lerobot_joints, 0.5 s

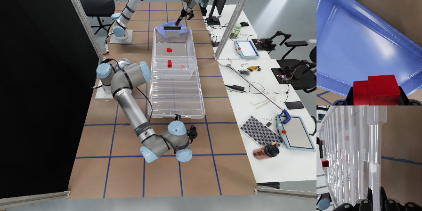R joints 32 -35 38 -37 -62 -72, 535 -747 179, 3 87 -49, -2 -49 -87, 13. L joints -81 -130 -64 -100 108 35, 644 427 133, -41 23 -88, -49 -87 1, 60. Camera 411 -1118 995, 0 49 -87, 100 -1 0
{"right_j1.pos": 31.9, "right_j2.pos": -35.1, "right_j3.pos": 37.9, "right_j4.pos": -37.1, "right_j5.pos": -62.1, "right_j6.pos": -72.3, "right_grip.pos": 15, "left_j1.pos": -81.3, "left_j2.pos": -129.9, "left_j3.pos": -63.5, "left_j4.pos": -99.8, "left_j5.pos": 107.9, "left_j6.pos": 34.8, "left_grip.pos": 68}

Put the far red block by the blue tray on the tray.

{"right_j1.pos": 31.9, "right_j2.pos": -35.1, "right_j3.pos": 37.9, "right_j4.pos": -37.1, "right_j5.pos": -62.1, "right_j6.pos": -72.3, "right_grip.pos": 0, "left_j1.pos": -78.2, "left_j2.pos": -128.8, "left_j3.pos": -82.6, "left_j4.pos": -81.0, "left_j5.pos": 109.0, "left_j6.pos": 37.2, "left_grip.pos": 22}
